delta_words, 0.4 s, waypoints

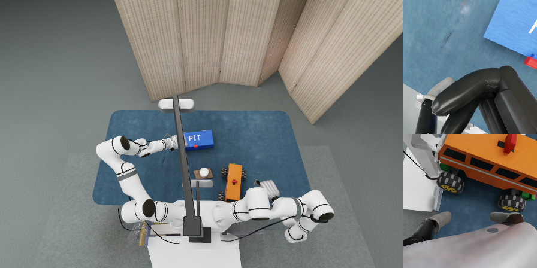R 318 1168 248, -52 85 7, -11 -15 98, 61, tips -3 83 137, -15 135 154, -14 79 81, -30 80 71, -46 83 61. L -160 1099 497, -17 98 -9, 86 19 47, 52, tips 2 83 132, 19 131 150, 18 80 81, 34 81 71, 54 79 71. Camera 1288, -1 88 48, 100 1 0

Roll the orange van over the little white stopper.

done
